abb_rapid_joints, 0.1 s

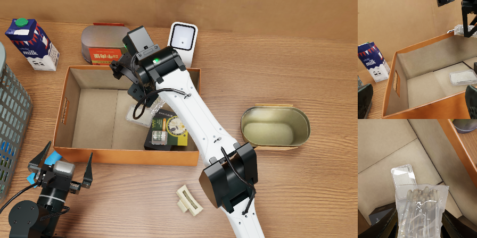R joints 36 135 136 -72 -5 -26, 427 69 171, 22 26 -94, 87 -48 7, 41. L joints 2 1 1 -5 9 19, 242 230 189, 99 -13 -10, -15 -95 -28, 94. Camera 64 -44 923, 36 2 -93, 6 -100 0
T_ROB_R: MoveAbsJ [35.7,135.1,136.3,-71.5,-4.6,-25.8], vmax, fine, tool0;
T_ROB_R: g_MoveTo 41.0;
T_ROB_L: MoveAbsJ [1.7,1.4,0.6,-4.9,8.8,19.0], vmax, fine, tool0;
T_ROB_L: g_MoveTo 94.2;

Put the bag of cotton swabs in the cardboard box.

T_ROB_R: MoveAbsJ [37.9,144.3,142.8,-72.0,-6.9,-30.8], vmax, fine, tool0;
T_ROB_R: g_MoveTo 35.5;
